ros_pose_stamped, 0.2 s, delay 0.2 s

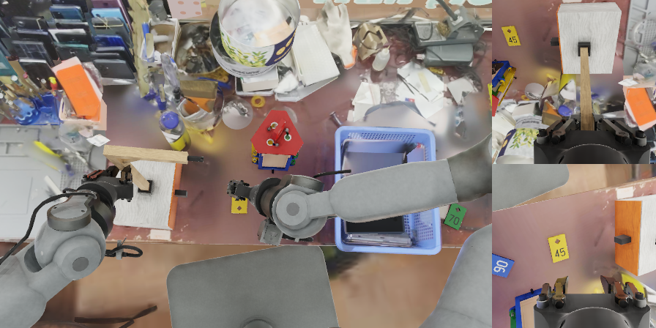R 392 -14 143, 36 28 -89, 31 86 40, 53. L 441 209 313, 56 -15 -82, 26 96 0, 18. Camera 177 11 1228, 24 -4 -97, -18 -98 0
right_pose: {position: {x: 0.3917, y: -0.0137, z: 0.1430}, orientation: {x: 0.193, y: 0.953, z: 0.179, w: 0.150}}
right_gripper: {position: 0.0527}
left_pose: {position: {x: 0.4412, y: 0.2087, z: 0.3129}, orientation: {x: 0.127, y: 0.945, z: -0.038, w: 0.300}}
left_gripper: {position: 0.0179}

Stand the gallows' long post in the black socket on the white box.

right_pose: {position: {x: 0.3916, y: -0.0138, z: 0.1429}, orientation: {x: 0.193, y: 0.953, z: 0.178, w: 0.150}}
right_gripper: {position: 0.0536}
left_pose: {position: {x: 0.4413, y: 0.2086, z: 0.3034}, orientation: {x: 0.128, y: 0.945, z: -0.038, w: 0.300}}
left_gripper: {position: 0.0000}
